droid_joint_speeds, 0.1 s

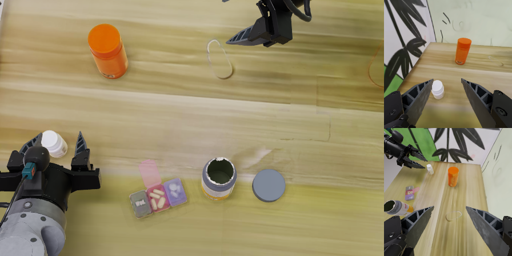R joints -1 -57 -22 -69 55 6 56, 476 -27 181, -7 64 -77, 99 10 0, 66. L joints 137 -64 -81 -129 -27 18 28, 310 216 86, 83 6 -55, 8 -100 1, 57. Camera 100 8 850, 30 2 -95, 5 -100 0

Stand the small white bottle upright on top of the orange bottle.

[0.00, 0.00, 0.00, 0.00, 0.00, 0.00, 0.00, 0.20, 0.40, -0.02, -0.10, 0.02, -0.01, -0.27, 0.00, 0.32]
